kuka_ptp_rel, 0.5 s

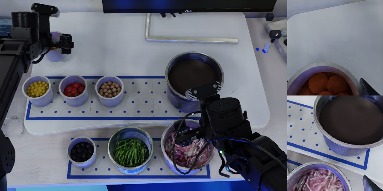R joints 27 74 58 -25 7 6, 352 -146 141, 70 23 -68, 31 -95 0, 87. L joints -2 136 128 -32 5 5, 647 250 81, 72 -14 -68, -18 -98 1, 78. Camera -2 -2 857, 50 -2 -86, -2 -100 1

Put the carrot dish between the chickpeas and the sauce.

R: GRIP(87.8)
L: PTP_REL {A1 -0.03, A2 -0.10, A3 -0.43, A4 0.42, A5 -0.03, A6 -0.02}
L: GRIP(54.5)
